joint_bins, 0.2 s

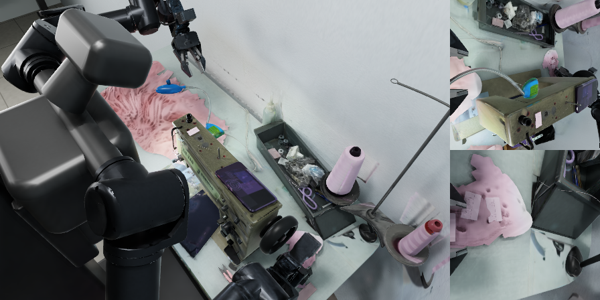R joints 30 -26 -12 -113 -25 43 4, 335 -386 32, 64 3 -76, 6 -100 0, 45. L joints -34 62 -33 -99 25 14 -85, 423 241 315, -14 -73 -67, -98 18 0, 37. Camera -43 -500 1012, 38 48 -79, 78 -62 0

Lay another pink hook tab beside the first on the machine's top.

128 128 128 127 128 129 127 3 128 128 128 128 128 128 128 91
